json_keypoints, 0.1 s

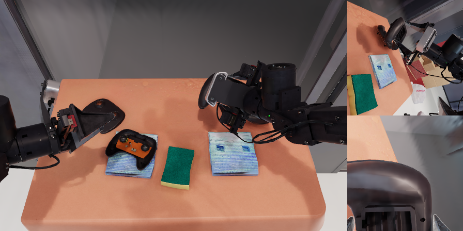R 435 -139 143, 77 39 -50, 63 -36 69, 69. L 280 137 214, 49 -83 -26, -30 -44 84, 82. Camera -38 -1 649, 62 0 -79, 0 -100 0
{"right": {"points": [342.6, -186.0, 203.0, 407.3, -122.9, 112.5, 463.2, -155.0, 173.8]}, "left": {"points": [220.9, 236.9, 244.9, 264.8, 114.7, 256.5, 295.4, 159.8, 170.7]}}

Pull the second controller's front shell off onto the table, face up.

{"right": {"points": [330.6, -203.7, 206.3, 411.8, -140.7, 140.0, 438.8, -154.9, 176.6]}, "left": {"points": [243.8, 207.9, 246.2, 279.7, 83.6, 262.2, 308.7, 122.2, 172.6]}}
